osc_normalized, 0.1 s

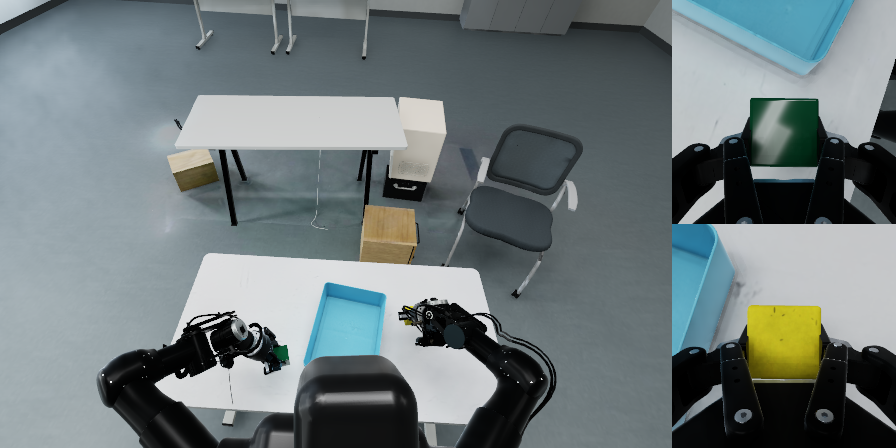R 481 -256 133, 42 6 -91, 15 -99 0, 49. L 320 178 135, 12 -40 -91, -96 -29 0, 48. Camera -45 20 1207, 65 0 -76, 3 -100 3

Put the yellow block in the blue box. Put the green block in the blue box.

[0.000, 0.090, 0.060, 0.002, -0.021, 0.051, 0.87, 0.009, -0.039, 0.011, -0.018, 0.002, 0.020, 0.90]
